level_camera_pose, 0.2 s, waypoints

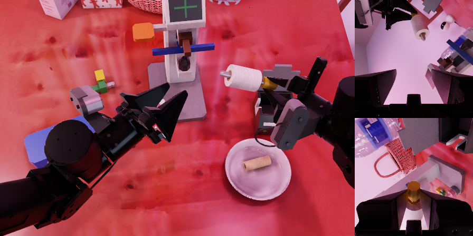R 179 537 370, -52 35 78, -27 80 -54, 20. L -8 469 306, 75 -12 65, -46 61 64, 64. Camera 711, 0 88 48, 100 0 0
R545634342448535578473580446020 L498617327575488565454561564064

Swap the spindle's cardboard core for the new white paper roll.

R552639344451546574482578440000 L498618327575489566453561564064
